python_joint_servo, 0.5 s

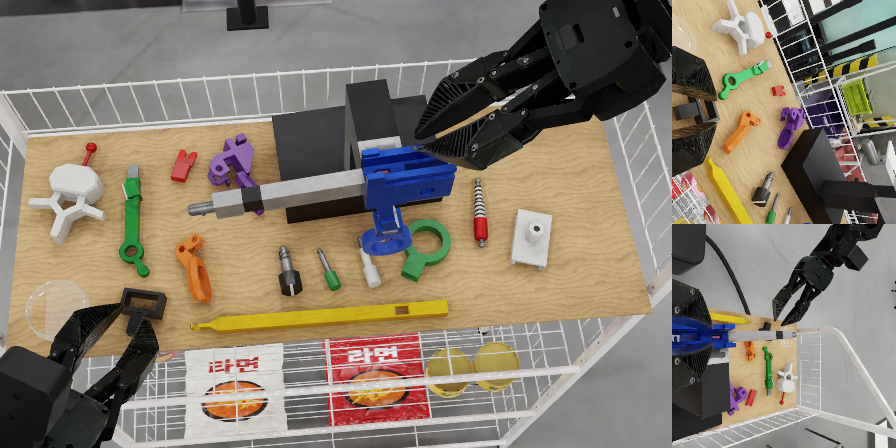R joints -73 -37 74 -69 -40 18 71, 555 -62 252, -8 77 -63, 100 7 -4, 11. L joints 17 30 -5 -125 12 42 -10, 484 215 78, 80 -29 -52, -44 -88 -18, 20. Camera 239 38 774, 43 -3 -90, -8 -100 0
right.servo_j([-1.280, -0.642, 1.291, -1.200, -0.702, 0.319, 1.238])
right.gripper.move(0.011)
left.servo_j([0.294, 0.527, -0.094, -2.183, 0.204, 0.732, -0.166])
left.gripper.move(0.020)

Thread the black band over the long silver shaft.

left.servo_j([0.385, 0.388, -0.042, -2.150, 0.239, 0.661, -0.077])
left.gripper.move(0.021)
